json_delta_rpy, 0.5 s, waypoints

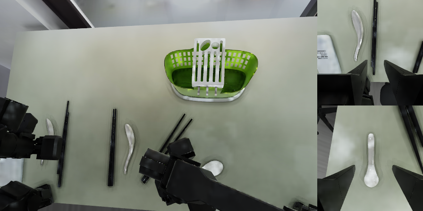R 97 -91 53, -1 -2 -100, 92 39 -1, 72. L 146 335 107, -1 0 -100, 2 -100 0, 32. Camera 128 -113 775, 22 17 -96, 5 -99 -16

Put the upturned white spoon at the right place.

{"right": {"position": {"x": -5.1, "y": 0.4, "z": -16.2}, "rotation": {"roll": 0.1, "pitch": 0.0, "yaw": 0.8}, "grip": 0.40}, "left": {"rotation": {"roll": 0.0, "pitch": 0.1, "yaw": 0.0}}}
